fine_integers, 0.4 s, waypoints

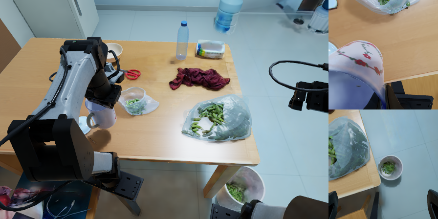R 274 -280 318, 47 -2 -88, 0 -100 2, 98. L 193 299 187, 12 2 -99, 6 -100 -1, 6. Camera -124 -6 698, 57 19 -80, 32 -95 0
27445,-28043,31814,30270,43,7552,9820,19288,29917,18726,-31158,-926,-1925,614

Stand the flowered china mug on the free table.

27444,-28035,31819,30272,43,7556,9820,19681,15914,17813,-31111,5671,-1927,0
